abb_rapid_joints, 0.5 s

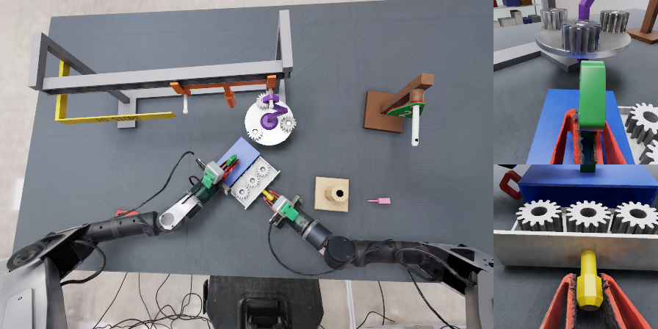R joints -19 140 -54 60 44 -112, 308 -31 17, 61 68 -41, 75 -66 1, 15. L joints 8 137 -63 135 35 -94, 412 72 67, 70 -68 -23, -70 -72 1, 10. Camera 304 -8 717, 15 7 -99, -2 -100 -7
T_ROB_R: MoveAbsJ [-18.6,139.7,-53.6,59.8,43.6,-112.1], vmax, fine, tool0;
T_ROB_R: g_MoveTo 15.4;
T_ROB_L: MoveAbsJ [8.4,136.5,-62.9,135.0,34.8,-93.7], vmax, fine, tool0;
T_ROB_L: g_MoveTo 10.0;

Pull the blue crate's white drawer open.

T_ROB_R: MoveAbsJ [-18.7,139.2,-53.4,59.9,43.7,-111.7], vmax, fine, tool0;
T_ROB_R: g_MoveTo 48.1;
T_ROB_L: MoveAbsJ [8.0,135.9,-63.3,135.0,35.7,-93.7], vmax, fine, tool0;
T_ROB_L: g_MoveTo 0.0;
